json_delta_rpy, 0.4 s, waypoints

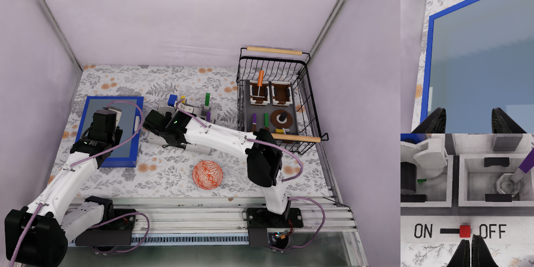R 293 34 167, 60 -11 -79, -20 -98 -1, 0. L 293 319 171, 70 31 -64, -2 -89 -46, 35. Camera -165 8 937, 50 -4 -87, -2 -100 4

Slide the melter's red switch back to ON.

{"right": {"position": {"x": -16.7, "y": 9.1, "z": -30.0}, "rotation": {"roll": -0.6, "pitch": 2.5, "yaw": -0.5}}, "left": {"position": {"x": -0.1, "y": 0.0, "z": -0.2}, "grip": 0.37}}
